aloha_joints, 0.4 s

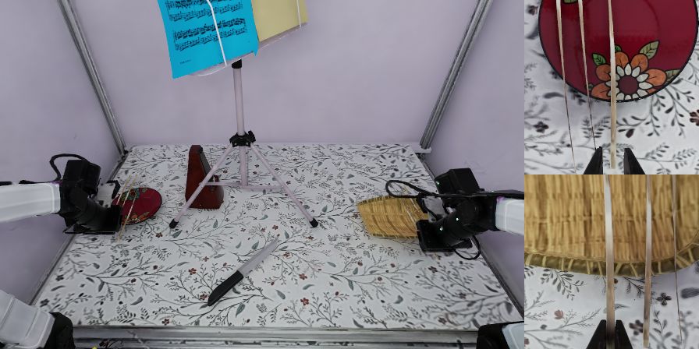R joints 6 72 39 -35 0 4, 263 -372 64, 36 2 -93, 3 -100 -1, 4. L joints 3 83 44 -26 0 1, 316 414 61, 43 1 -90, 2 -100 0, 17. Camera -177 8 663, 76 2 -65, 2 -100 -2
[0.055, 1.449, 0.763, -0.455, 0.009, 0.024, 0.18, 0.103, 1.264, 0.682, -0.618, 0.008, 0.064, 0.05]

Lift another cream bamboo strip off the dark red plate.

[0.054, 1.470, 0.760, -0.435, 0.008, 0.019, 0.18, 0.099, 1.274, 0.666, -0.595, 0.009, 0.059, 0.00]
